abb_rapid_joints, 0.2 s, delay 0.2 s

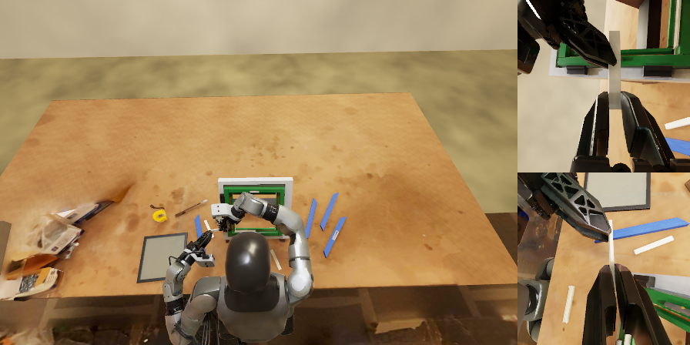R joints -110 -19 54 18 55 63 59, 224 129 179, -30 60 -74, 95 18 -24, 3. L joints 22 28 43 -42 11 -36 -45, 204 171 174, 83 -53 -17, -24 -7 -97, 11. Camera -81 -14 1034, 55 0 -84, 0 -100 0
T_ROB_R: MoveAbsJ [-109.8,-19.0,54.4,17.9,54.6,62.9,58.6], vmax, fine, tool0;
T_ROB_R: g_MoveTo 2.6;
T_ROB_L: MoveAbsJ [22.1,28.4,43.0,-41.7,11.2,-35.7,-44.6], vmax, fine, tool0;
T_ROB_L: g_MoveTo 11.4;

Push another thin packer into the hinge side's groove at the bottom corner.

T_ROB_R: MoveAbsJ [-110.1,-18.9,54.6,18.4,54.6,62.6,58.6], vmax, fine, tool0;
T_ROB_R: g_MoveTo 0.0;
T_ROB_L: MoveAbsJ [22.0,28.4,43.0,-41.7,11.2,-35.5,-44.5], vmax, fine, tool0;
T_ROB_L: g_MoveTo 50.7;
